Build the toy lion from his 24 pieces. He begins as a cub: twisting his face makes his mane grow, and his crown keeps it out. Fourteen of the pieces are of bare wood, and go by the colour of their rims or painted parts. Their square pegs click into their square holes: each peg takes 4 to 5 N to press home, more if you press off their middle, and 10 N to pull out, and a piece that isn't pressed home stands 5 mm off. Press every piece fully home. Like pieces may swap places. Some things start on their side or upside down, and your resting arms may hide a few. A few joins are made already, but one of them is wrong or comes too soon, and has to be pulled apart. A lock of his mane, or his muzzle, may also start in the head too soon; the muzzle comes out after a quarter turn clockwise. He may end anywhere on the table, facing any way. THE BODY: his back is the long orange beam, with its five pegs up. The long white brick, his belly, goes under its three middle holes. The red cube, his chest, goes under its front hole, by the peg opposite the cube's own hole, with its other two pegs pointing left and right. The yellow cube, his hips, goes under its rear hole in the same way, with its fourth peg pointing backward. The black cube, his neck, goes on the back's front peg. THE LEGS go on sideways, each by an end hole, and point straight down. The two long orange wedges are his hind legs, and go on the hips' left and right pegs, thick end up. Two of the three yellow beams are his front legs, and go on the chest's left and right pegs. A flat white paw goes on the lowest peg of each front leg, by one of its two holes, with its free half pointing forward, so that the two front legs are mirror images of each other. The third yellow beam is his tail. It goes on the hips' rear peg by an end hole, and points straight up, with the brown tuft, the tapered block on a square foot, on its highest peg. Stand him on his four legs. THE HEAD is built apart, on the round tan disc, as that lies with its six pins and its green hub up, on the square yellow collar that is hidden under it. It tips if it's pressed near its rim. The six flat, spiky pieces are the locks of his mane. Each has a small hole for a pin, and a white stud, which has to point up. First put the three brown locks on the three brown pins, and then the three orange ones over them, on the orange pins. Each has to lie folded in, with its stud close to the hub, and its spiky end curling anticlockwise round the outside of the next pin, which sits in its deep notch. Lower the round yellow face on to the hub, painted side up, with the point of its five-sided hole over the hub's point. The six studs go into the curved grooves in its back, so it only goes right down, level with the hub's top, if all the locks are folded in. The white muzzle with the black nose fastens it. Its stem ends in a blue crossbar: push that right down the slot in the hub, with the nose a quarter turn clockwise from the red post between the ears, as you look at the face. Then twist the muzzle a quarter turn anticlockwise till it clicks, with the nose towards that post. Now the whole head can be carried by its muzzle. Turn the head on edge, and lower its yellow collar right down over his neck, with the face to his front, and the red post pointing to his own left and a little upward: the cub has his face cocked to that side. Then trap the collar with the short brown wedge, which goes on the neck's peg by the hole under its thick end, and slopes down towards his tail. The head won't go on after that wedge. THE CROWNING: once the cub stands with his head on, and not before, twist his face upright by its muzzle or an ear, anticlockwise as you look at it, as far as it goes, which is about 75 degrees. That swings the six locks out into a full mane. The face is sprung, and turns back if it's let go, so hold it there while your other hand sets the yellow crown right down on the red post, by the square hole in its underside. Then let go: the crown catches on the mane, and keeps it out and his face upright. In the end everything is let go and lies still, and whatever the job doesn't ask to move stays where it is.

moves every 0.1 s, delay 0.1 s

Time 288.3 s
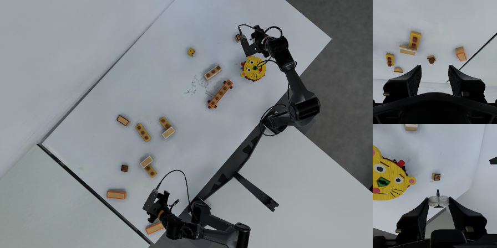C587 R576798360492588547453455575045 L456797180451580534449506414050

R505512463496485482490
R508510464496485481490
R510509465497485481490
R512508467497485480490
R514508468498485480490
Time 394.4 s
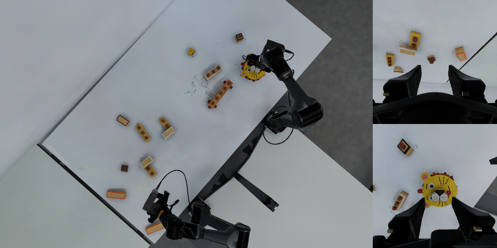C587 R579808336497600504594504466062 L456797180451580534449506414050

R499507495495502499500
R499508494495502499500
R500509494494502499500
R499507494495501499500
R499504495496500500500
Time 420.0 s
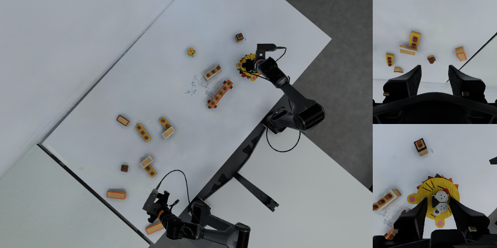C587 R577817339500597524600500500036 L456797180451580534449506414050

R501500500500500500464
R501500500500500500466
R501500500500501501466
R501500500500501501466
hold
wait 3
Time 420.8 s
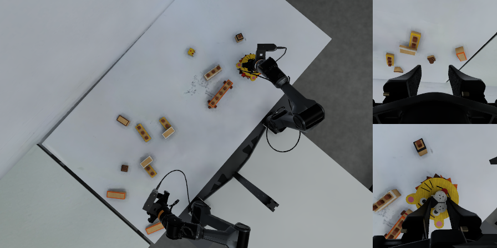C587 R577817340500597524600501499034 L456797180451580534449506414050

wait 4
R501500501
R502501502500501499490
R501501502501494499490
R500500501501487499490
R500500502501483499490
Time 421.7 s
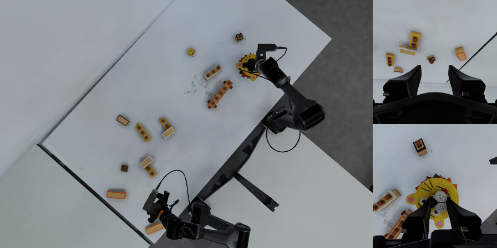C587 R577817340498597524600501501034 L456797180451580534449506414050

R500500501500481499490
R500501501500481499490
R500501501501481499490
R500501501501481499490
R499501501501481499490
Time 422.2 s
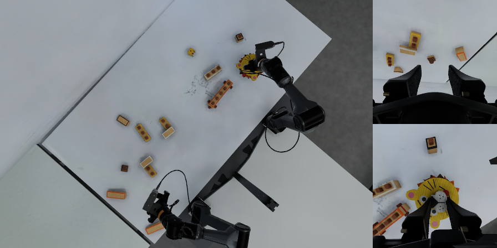C587 R577817340493597523597502525034 L456797180451580534449506414050

R499500503501481499490
R498498505501481499490
R498499505501481499490
R498499504501480499490
R498500504501480499490
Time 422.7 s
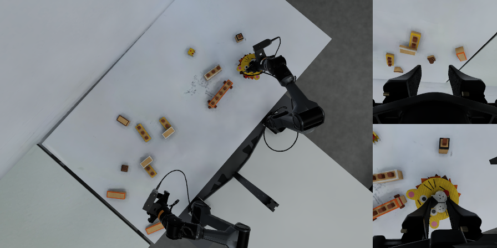C587 R577817339486597521587501550034 L456797180451580534449506414050

R498500505501480499490
R498500505501481499490
R497500505501481499490
R498500505501481499490
R498501505501480499490
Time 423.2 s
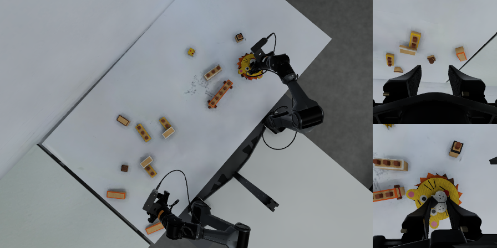C587 R577817338482597517572501570034 L456797180451580534449506414050

R498501505501480499490
R498500504501480499490
R498500504501486500490
R498500504501492500490
R499501504501496500490
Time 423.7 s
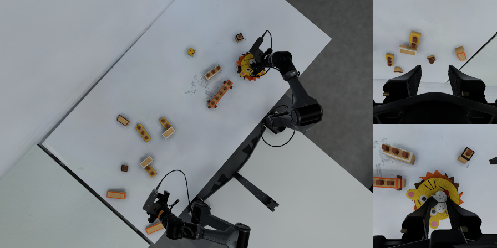C587 R577817338479597514556501583034 L456797180451580534449506414050

R499501505
R500500500500500500490
hold
hold
hold
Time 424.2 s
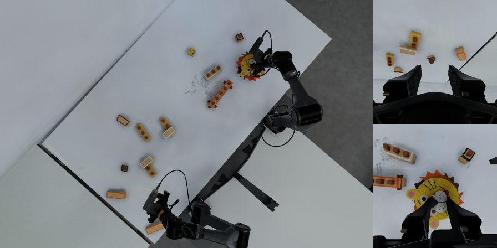C587 R577816338478597513556501583034 L456797180451580534449506414050

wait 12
R500497502
R500495504501500501490
R500494504
R500493504502500501490
R499493504
R499493504501501501490
R500494504
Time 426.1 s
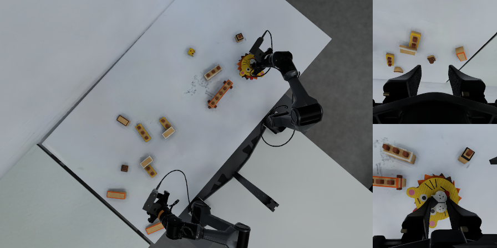C587 R577816338478597513556501583034 L456797180451580534449506414050

R501494504502501500490
R501493504
R501493503
R500493503
R500493503
R500493503
R500493503
R500493503
R500493503
R499493503
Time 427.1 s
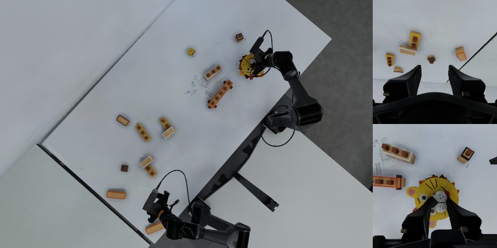C587 R578816338479597514556501583034 L456797180451580534449506414050

R499494502
R499495501
R499496501
R499496500
R499496500
R499496500
R499496500
R499496500
R499497500
R499498500
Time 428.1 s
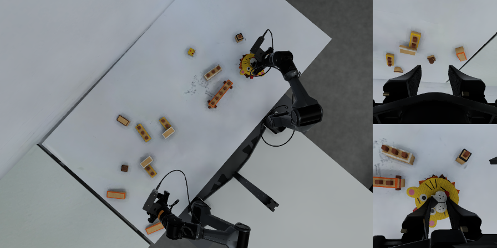C587 R578815339479597515556499583034 L456797180451580534449506414050

hold
hold
R498495503501502501490 L495495514501506501460
R496491506502505501490 L489490527503512502460
R495491506503505501490 L488487529503512503464
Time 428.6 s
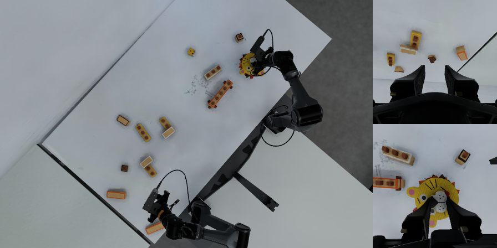C587 R577814340479596516558499582034 L455796182451580536447505416027

R496494504502505500490 L488487534504514502483
R496497502500505500490 L489487539505515501500
R497498502500505500490 L490489536505514501500
R497499502500505500490 L491489539505514502500
R497501501499505500490 L492489542505514502500
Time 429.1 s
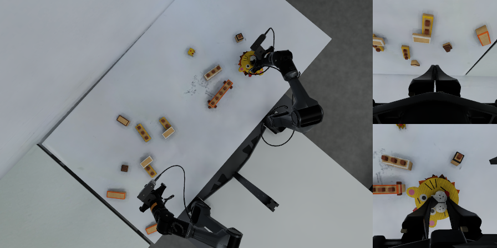C587 R576812341480596518564499577034 L450792196459577548431508428000

R497501500499504500490 L493489541504514502500
R497501501499504500490 L495490542505514502500
R497501501499505499490 L496491544505514501500
R497501501499505499490 L498491544505514501500
R498501501498505499490 L500491545505514501500
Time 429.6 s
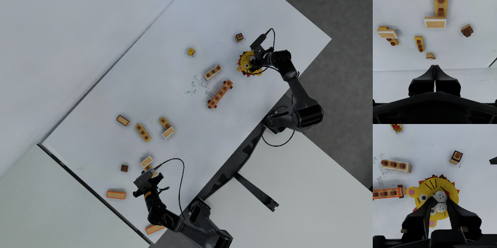C587 R575812341481596518570501571034 L448789213469574559418510444000

R498502501498505499490 L502492546505514502500
R497502500498504499490 L503493546505514502500
R498504500498502499490 L505494547505514501500
R498504500 L507494547506514501500
R499504500 L508495546506513501500
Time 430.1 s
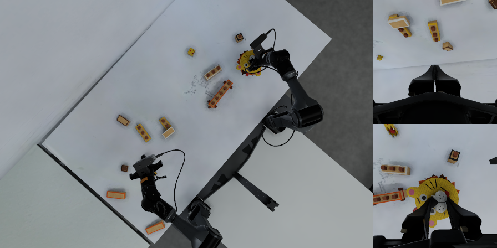C587 R575811341482597518575501567034 L448787232480570569408512462000

R499504500 L510496546505513501500
R499504500 L512496546505513501500
R499504500 L514497546505512501500
R499504500 L516497545505512500500
R499503500 L518498545505512500500
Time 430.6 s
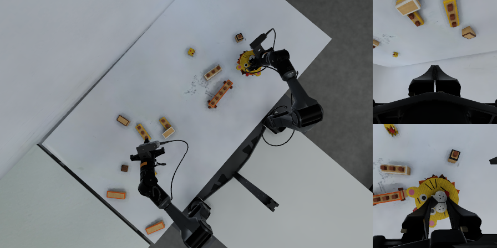C587 R575812341483597517575501567034 L452786250493566575403512480000

L519498543505512500500
L521499542505511500500
L523500542505511500500
L524500541505511500500
L526501540505511500500
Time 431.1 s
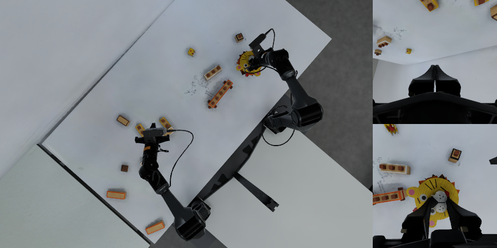C587 R575812341483597517574501567034 L460787268505562579401513497000

L528502539505511500500
L528502538505510500500
L530502537505510500500
L531502536505510500500
L532503535505510500500
